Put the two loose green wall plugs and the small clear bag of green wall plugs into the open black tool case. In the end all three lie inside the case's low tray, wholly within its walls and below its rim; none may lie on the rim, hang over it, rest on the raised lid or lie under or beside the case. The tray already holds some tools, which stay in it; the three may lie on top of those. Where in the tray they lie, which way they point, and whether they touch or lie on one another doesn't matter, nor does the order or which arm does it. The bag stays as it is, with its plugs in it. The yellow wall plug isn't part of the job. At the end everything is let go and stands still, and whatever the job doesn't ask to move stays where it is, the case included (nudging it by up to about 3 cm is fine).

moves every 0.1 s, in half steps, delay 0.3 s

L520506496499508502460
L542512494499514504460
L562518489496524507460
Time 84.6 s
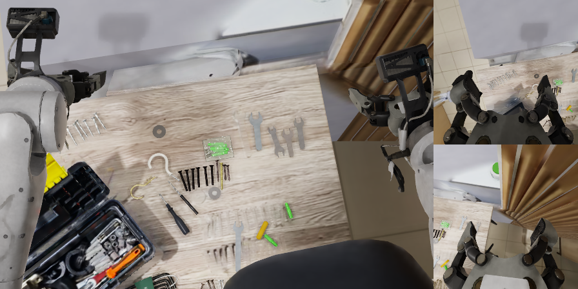C578 R566771339476558578595497531121e597766219 L438772336497585552600501503121e425743230

L573518487496530507460e487484509
L559514491496524505460e479478508
L549514490497524510460
L560516487497530511472
L549512490496524507486
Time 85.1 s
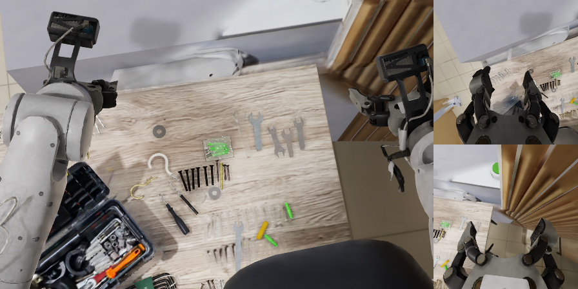C578 R566771339476558578595497531121e597766219 L450775333503587550599505486056e424742230

L549510490496524505500e489480515
L557514486496532507500e486474519
L561518479494538513500
L563514479495538511500
L563514479495538511500
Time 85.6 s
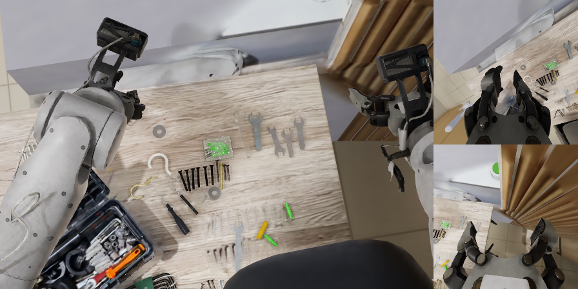C578 R566771339476558578595497531121e597766219 L463779330508588546592510463021e423739233

L561514477495536511500e499478525
L558514476495536509500e494472527
L550514473497538511500
L548514473497538511500
L555512471495538511500
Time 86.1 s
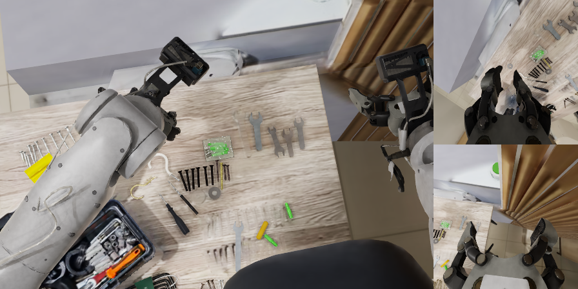C578 R566771339476558578595497531121e597766219 L479783325514592538574516434021e424736239

L554510468495536511500e507472531
L552510468495536511500e504466535
L544510465497538511500
L546510464495538511500
L546510459495538511500
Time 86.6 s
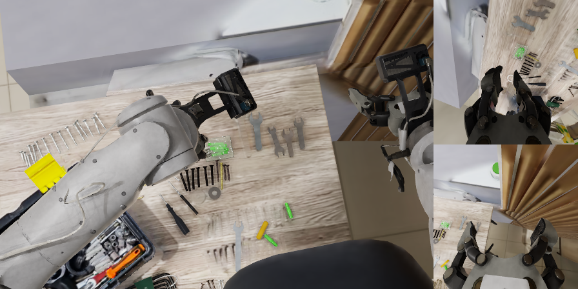C578 R566771339476558578595497531121e597766219 L492786317517594528546518413021e426731244

L546510459495538511500e513468533
L543510455495538511500e510460535
L538506457497538511500
L541506454495538511500
L542508450495538511500
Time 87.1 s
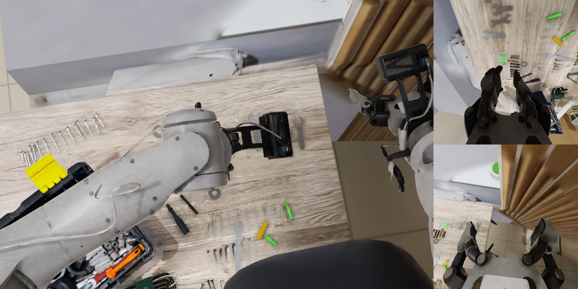C578 R566771339476558578595497531121e597766219 L503789307516597518513516402021e429727251

L545510449495538509500e527464535
L543510446495538509500e530454538
L538512449498538514500
L544518444497538511500
L529512465496524505500e532472524
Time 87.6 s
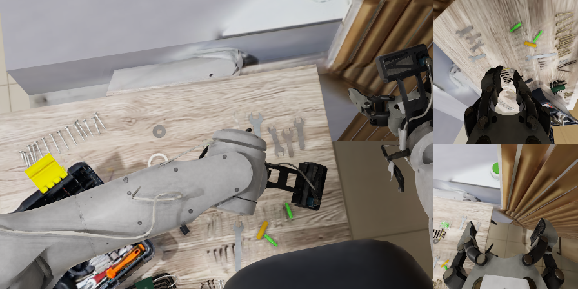C578 R566771339476558578595497531121e597766219 L514791294512599509479511403021e435721258

L526516468498520506500e534466525
L524520470499524510500
L531522461496524507500
L523522473498518506500
L517524478499514504500e533480514
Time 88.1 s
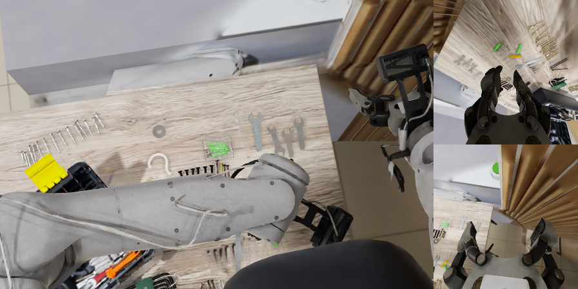C578 R566771339476558578595497531121e597766219 L522795284506600504454506411021e444715264

L515522479497512503500e533474516
L507516492500510506500
L509514492501508504500
L507512490499506502500
L505510489499506502500e515490507
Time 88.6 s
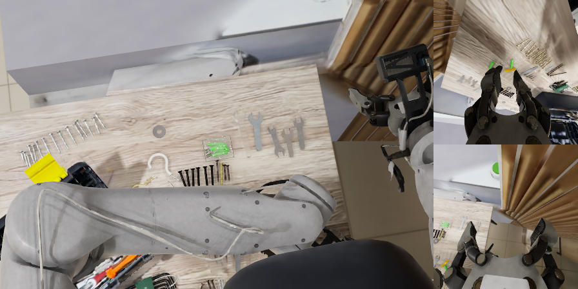C578 R566771339476558578595497531121e597766219 L527800277502600501442502419021e452713267

L507510492e517486507
L506508495499504502500
L504508495499504502500
L504506495
L503504497
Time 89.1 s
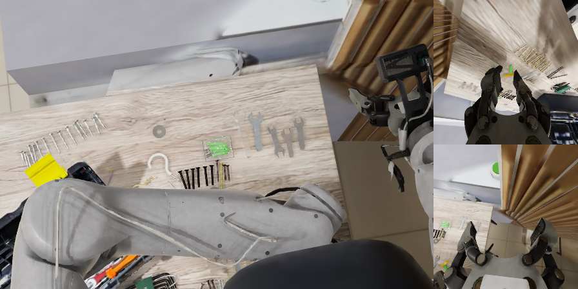C578 R566771339476558578595497531121e597766219 L529803274501600500438501422021e456712268

hold
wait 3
L496504501
L493508502500502500500
L491510502
L489510503
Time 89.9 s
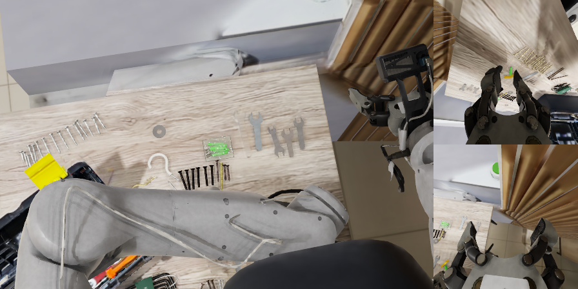C578 R566771339476558578595497531121e597766219 L530804274500600500436500423021e457712268

L491508503
L491508503e501486504
L489508503500502500500e501484504
L488508505
L491508503
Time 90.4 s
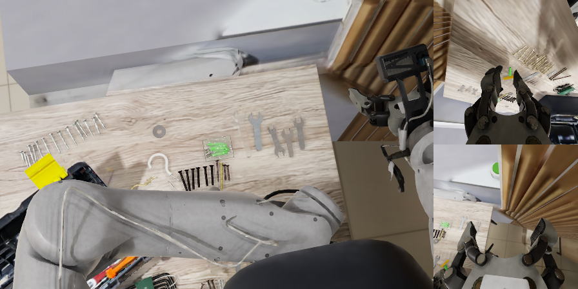C578 R566771339476558578595497531121e597766219 L528806274500600500436500423021e456713268

L491506502
L491508502
L491510502
L491512503e503490503
L491510503e505486504
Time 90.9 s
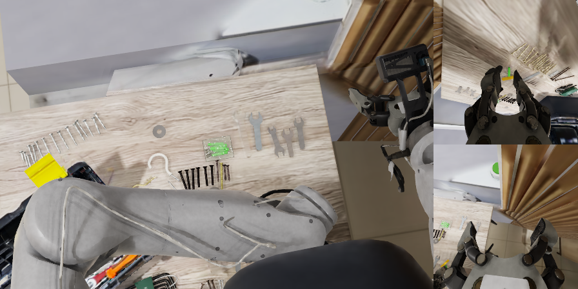C578 R566771339476558578595497531121e597766219 L527808275500600500435500424021e456711268

L492510506
L497510503502502501500
L498512501
L499508498
L498510499
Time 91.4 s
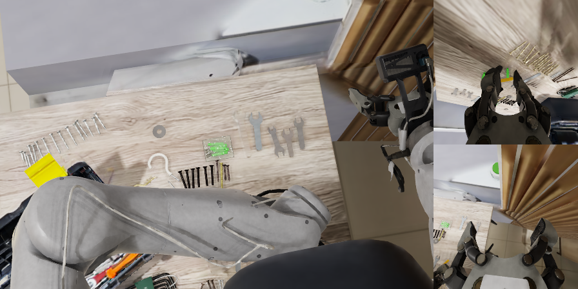C578 R566771339476558578595497531121e597766219 L525811275500600500435500424021e456710268

L502510501
L500510500e511494503
L500508500e511490503
L500500500
hold
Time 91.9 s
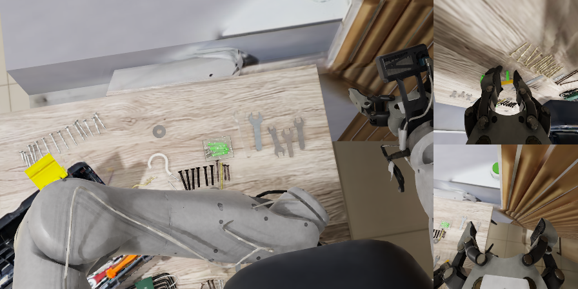C578 R566771339476558578595497531121e597766219 L525813275500600501434501425021e456711268

hold
hold
L500500500500500500480
L500500500500500500480
L500500500500500500490
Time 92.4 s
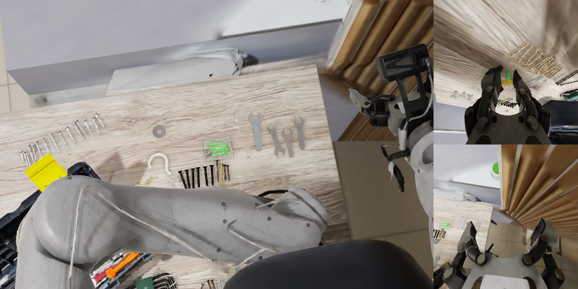C578 R566771339476558578595497531121e597766219 L525813275500600501434501425020e458710269

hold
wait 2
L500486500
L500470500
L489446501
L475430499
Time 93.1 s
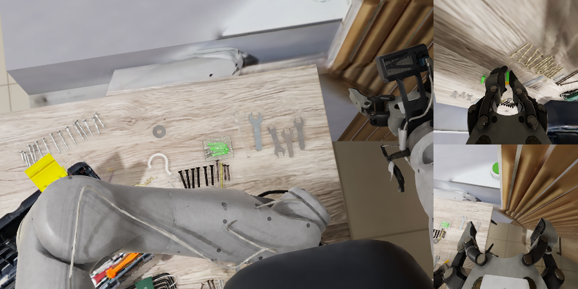C578 R566771339476558578595497531121e597766219 L525813275500600500434500425003e457709269

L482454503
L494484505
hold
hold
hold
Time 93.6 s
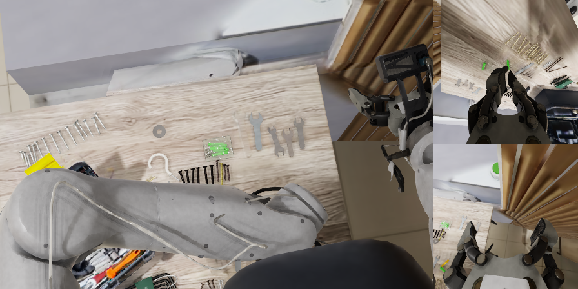C578 R566771339476558578595497531121e597766219 L523802274500600500434500425000e453702270

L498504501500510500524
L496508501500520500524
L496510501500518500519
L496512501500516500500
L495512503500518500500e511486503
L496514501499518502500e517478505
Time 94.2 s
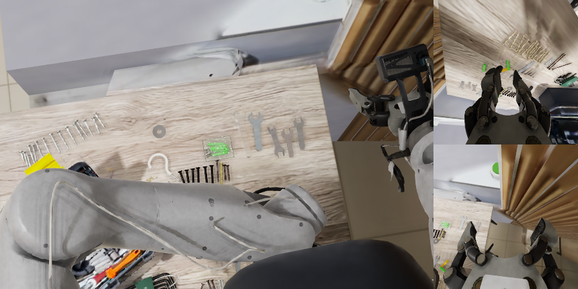C578 R566771339476558578595497531121e597766219 L522803275501600501428501431021e453702270

L496508505501514502500
L497508503500512500500
L498510501500512500500
L496514501499512502500e524476505
L498510499499508502500e529468507
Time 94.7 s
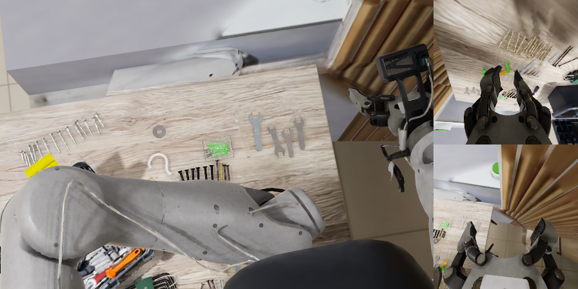C578 R566771339476558578595497531121e597766219 L522805275501600500418501442024e455700270

L496508507
L498510506
L499514502
L502510499e520482502
L502510499e524478503
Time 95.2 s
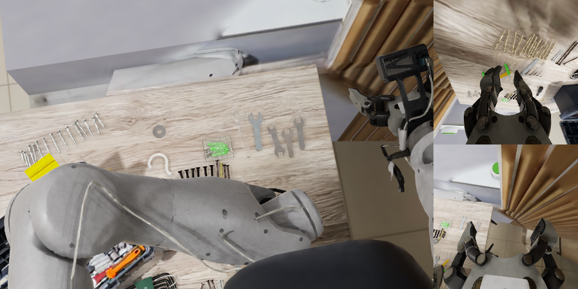C578 R566771339476558578595497531121e597766219 L521808275500600500415500448024e459697271

L499508504
L497512503
L499512502
L501512498
L502512499e515496500
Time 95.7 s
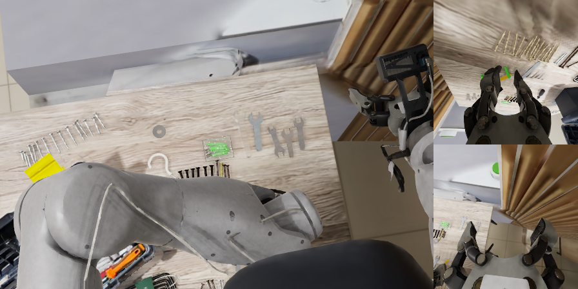C578 R566771339476558578595497531121e597766219 L521810275500600500415500448024e462695271

L502508499e515492500
L499506504
L499506504
L500500500
hold
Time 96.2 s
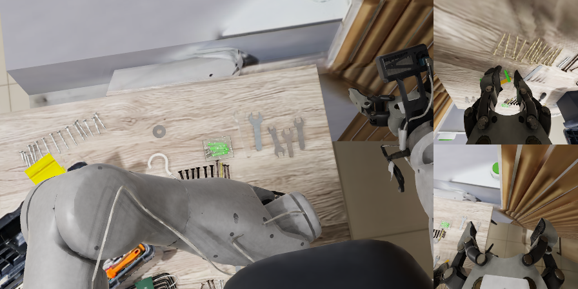C578 R566771339476558578595497531121e597766219 L521813275500600500415500448024e464696271

hold
hold
L500500500500500500476
L500500500500500500476
L500500500500500500487
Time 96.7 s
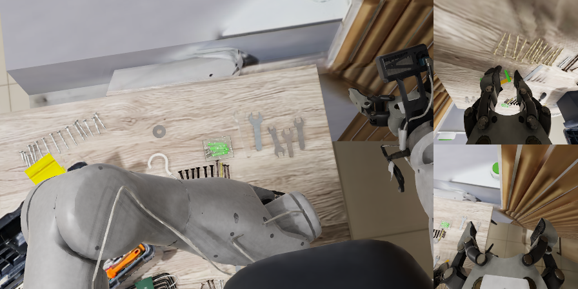C578 R566771339476558578595497531121e597766219 L521813275500600500415500448023e464696271

hold
hold
hold
hold
hold
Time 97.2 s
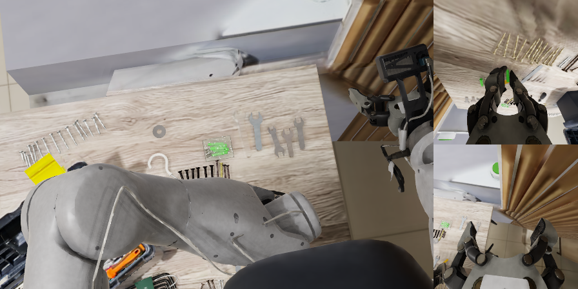C578 R566771339476558578595497531121e597766219 L521813275500600500415500448005e464695271

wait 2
L500494500
L500488500
L500474500
L496464499
L487452500
L479446500
L487466502e490460499
L495488503e502480499
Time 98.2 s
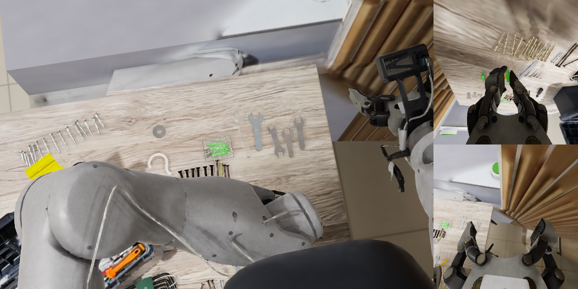C578 R566771339476558578595497531121e597766219 L521807274500600500415500448005e463692271

hold
hold
hold
hold
L485488500
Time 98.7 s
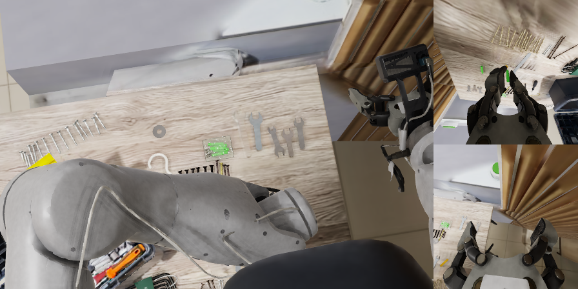C578 R566771339476558578595497531121e597766219 L519802274500600500415500448005e460685271

L469478499
L443464502
L425456498
L421458499
L427466499e447446476
L432470498e456450474
L429474501
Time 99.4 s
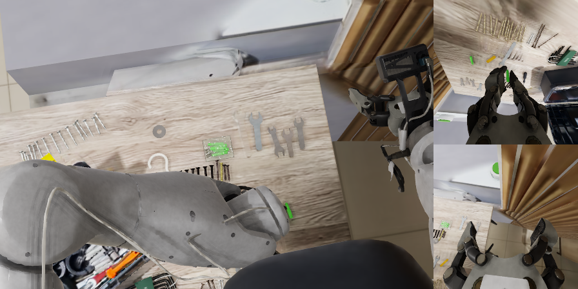C578 R566771339476558578595497531121e597766219 L507795273500600500414500448005e450678269

L427480501
L427484499
L428488497
L426492496e460470465
L426494496e467468465
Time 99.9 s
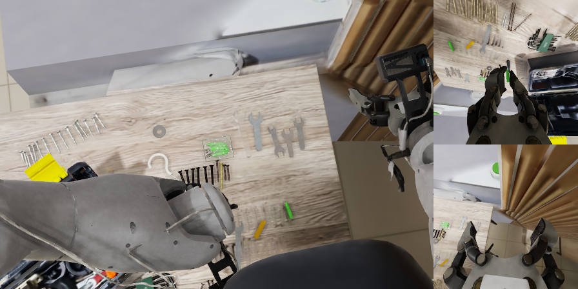C578 R566771339476558578595497531121e597766219 L490788273500600500414500448005e436668261

L423496498
L427500499
L436502497
L456500499
L469510499e498492493
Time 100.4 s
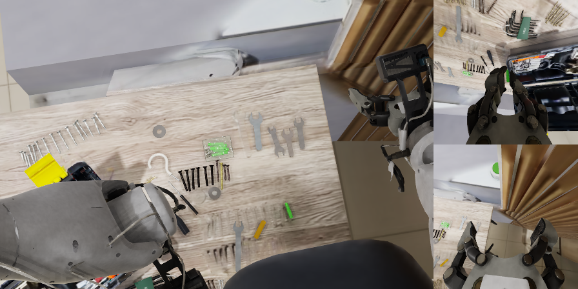C578 R566771339476558578595497531121e597766219 L471787272500600500414500449005e426662253

L475518499e504498501
L473520498
L481516501
L485514502
L487512502
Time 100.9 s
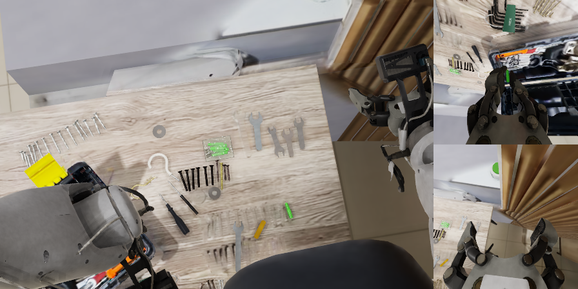C578 R566771339476558578595497531121e597766219 L462789271500600500414500448004e422661249

L487510500
L490510499
L489510501
L489510501
L491506502
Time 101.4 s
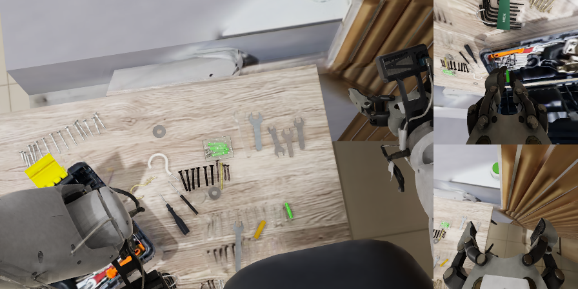C578 R566771339476558578595497531121e597766219 L459792271500600500414500448004e421663249

L496504501
L499502502
hold
hold
hold
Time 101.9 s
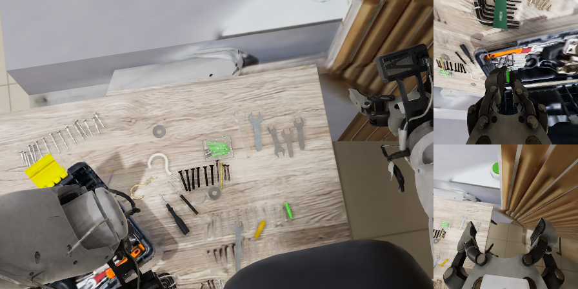C578 R566771339476558578595497531121e597766219 L457794271500600500414500448004e421664250

L499514504
L498528506
L499522502
L500518500
L501518502
L499520502
L500516500
L500514500
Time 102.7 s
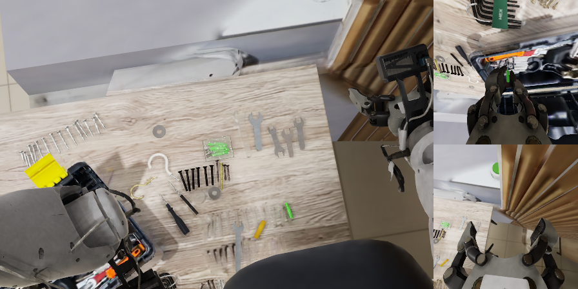C578 R566771339476558578595497531121e597766219 L457798272500600500415500448004e421667252

L502514501
L501514502
L501512502
L499508502
L500504500498500499514
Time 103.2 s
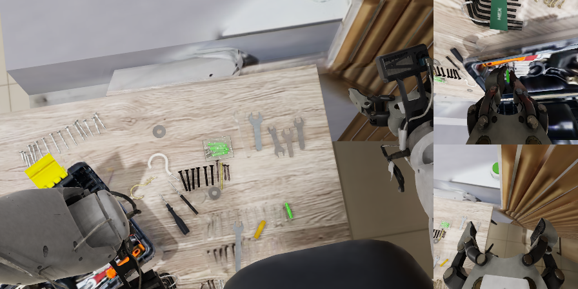C578 R566771339476558578595497531121e597766219 L457802272500600500415500448004e422670253

L500500500498500499513
L499500502500500500510
hold
hold
hold
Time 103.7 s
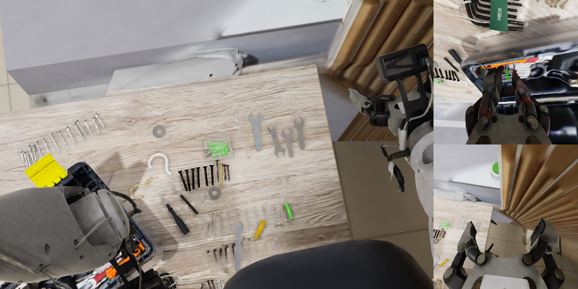C578 R566771339476558578595497531121e597766219 L457804272501600499415500447015e422671254

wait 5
L502480501
L502460501
L512432502
L520414504501502498500
L547440512
L564474517502504501500
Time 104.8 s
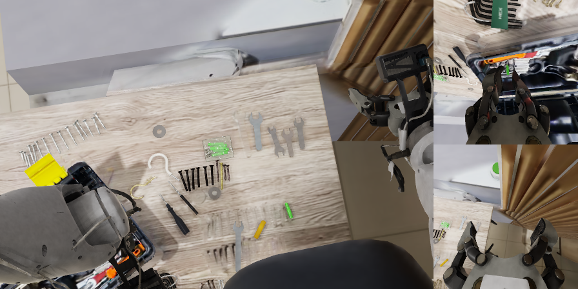C578 R566771339476558578595497531121e597766219 L457798272500600499415499448016e422668253

L571490513500506500500
L573498516500506500500
L573504516500506500500
L575508514500508500500
L573508514500506500500
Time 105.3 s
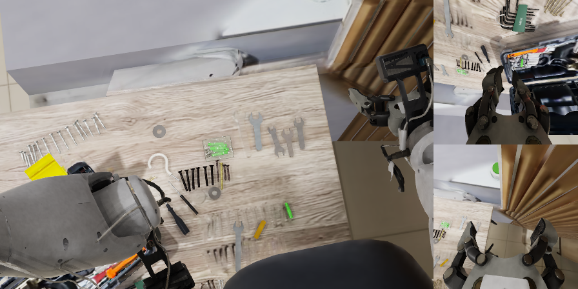C578 R566771339476558578595497531121e597766219 L470788275500600500414500450016e427662254

L573508514498506499500
L573508514498506499500e565508528
L573508514500506500500e570506525
L573508514500508500500
L573508516500508500500
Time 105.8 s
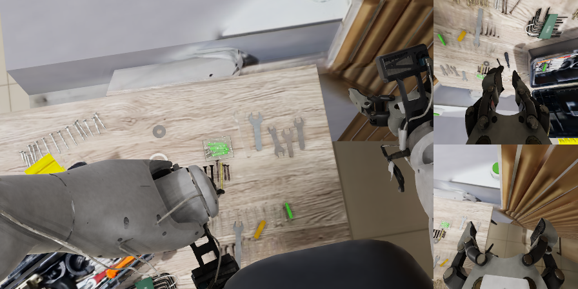C578 R566771339476558578595497531121e597766219 L488790279500600500411500454016e440666262

L573508516500506500500
L573510514501506498500
L573512514e570514511
L571518513498504499500e573518507
L568524516499506502500
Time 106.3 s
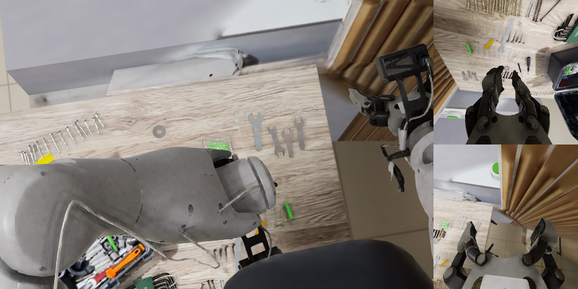C578 R566771339476558578595497531121e597766219 L506792284500600500409500459016e456670268

L561524512500506500500
L543516505
L528518504
L526522504
L525524501499502502500
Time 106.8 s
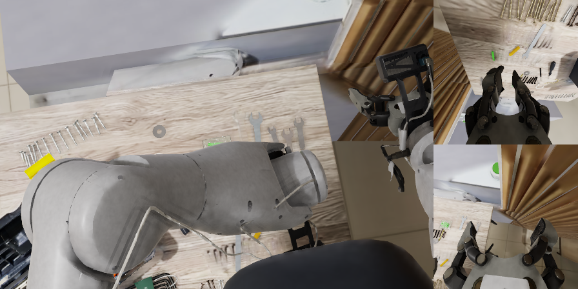C578 R566771339476558578595497531121e597766219 L522796287501600500407501463016e471676270

L518520501
L514516502
L512512502
L510510501
L508510500
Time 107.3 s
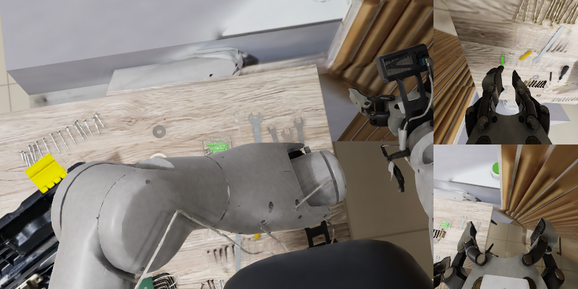C578 R566771339476558578595497531121e597766219 L529801288500600500407500464016e476681270

L506510500500502500500e498518501
L507510498e498518501
L509508498
L504504501
hold
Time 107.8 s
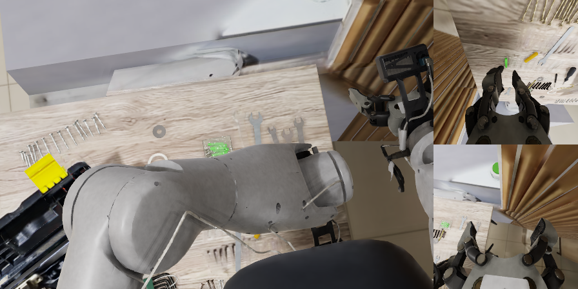C578 R566771339476558578595497531121e597766219 L531803289500600501406500465016e478684270

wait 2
L499504498
L498510499
L498514499
L500510500
L500508500
